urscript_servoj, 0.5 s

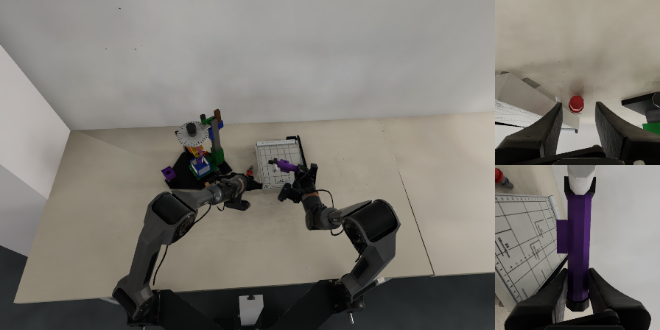R joints 25 98 -24 26 -55 -80, 382 -208 111, 95 4 -31, 31 -29 90, 22. L joints -44 126 -74 79 12 81, 418 -19 4, 60 -27 -76, 32 94 -8, 36. Camera -130 5 992, 53 -3 -85, -6 -100 0
servoj([0.4404, 1.7072, -0.4109, 0.4531, -0.9550, -1.4043]) # right
rq_move(199) # right
servoj([-0.7740, 2.2077, -1.3002, 1.3713, 0.2116, 1.4167]) # left
rq_move(163) # left

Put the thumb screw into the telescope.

rq_move(255) # right
servoj([-0.7902, 2.2859, -1.3931, 1.3771, 0.2698, 1.4769]) # left
